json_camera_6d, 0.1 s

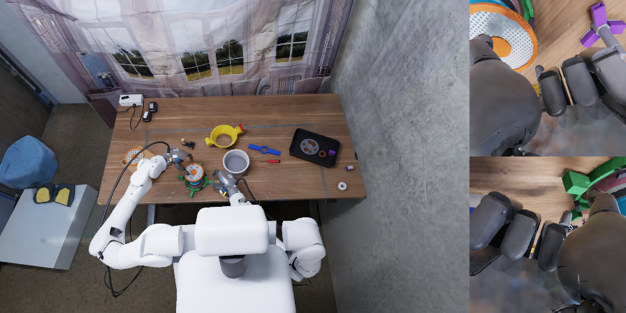R -122 130 1378, -55 26 79, -21 88 -43, 32, tips -51 -146 231, -49 -187 232, -17 -148 130, 6 -146 128, 25 -145 122. L -247 58 1346, 0 59 80, 5 -80 59, 72, tips -88 126 220, -90 211 218, -37 148 124, -17 150 123, 3 155 118. Camera 1335, -1 -46 -89
{"right": {"position": [-0.122, 0.130, 1.378], "rotation": [0.808, 0.405, 0.428, -0.211, 0.877, -0.431], "gripper": 0.032, "thumb": [-0.051, -0.146, 0.231], "index": [-0.049, -0.187, 0.232], "middle": [-0.017, -0.148, 0.130], "ring": [0.006, -0.146, 0.128], "little": [0.025, -0.145, 0.122]}, "left": {"position": [-0.247, 0.058, 1.346], "rotation": [-0.999, -0.038, 0.033, 0.050, -0.804, 0.592], "gripper": 0.072, "thumb": [-0.088, 0.126, 0.220], "index": [-0.090, 0.211, 0.218], "middle": [-0.037, 0.148, 0.124], "ring": [-0.017, 0.150, 0.123], "little": [0.003, 0.155, 0.118]}}

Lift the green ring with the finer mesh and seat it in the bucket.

{"right": {"position": [-0.122, 0.130, 1.378], "rotation": [0.809, 0.404, 0.427, -0.211, 0.877, -0.432], "gripper": 0.035, "thumb": [-0.051, -0.146, 0.231], "index": [-0.049, -0.187, 0.232], "middle": [-0.017, -0.148, 0.130], "ring": [0.006, -0.146, 0.128], "little": [0.025, -0.145, 0.122]}, "left": {"position": [-0.247, 0.064, 1.357], "rotation": [-0.998, -0.041, 0.042, 0.058, -0.798, 0.599], "gripper": 0.075, "thumb": [-0.088, 0.126, 0.220], "index": [-0.090, 0.211, 0.218], "middle": [-0.037, 0.148, 0.124], "ring": [-0.017, 0.150, 0.123], "little": [0.003, 0.155, 0.118]}}
